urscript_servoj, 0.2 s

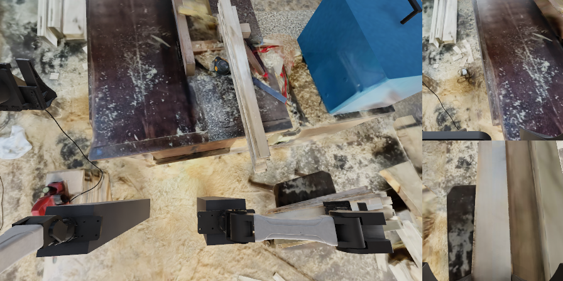R joints -92 161 98 9 -5 -4, -9 -790 -226, 6 -58 -81, -100 -7 -3, 50. L joints -1 71 70 -40 -1 1, 336 249 217, 75 0 -66, -2 -100 -2, 74. Camera 91 -124 655, 28 -12 -95, -3 -99 11
servoj([-1.6075, 2.8171, 1.7097, 0.1565, -0.0840, -0.0706]) # right
rq_move(82) # right
servoj([-0.0143, 1.2475, 1.2230, -0.6976, -0.0109, 0.0202]) # left
rq_move(0) # left

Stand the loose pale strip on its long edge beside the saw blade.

servoj([-1.5772, 2.6298, 1.6195, 0.1282, -0.0456, -0.0647]) # right
rq_move(227) # right
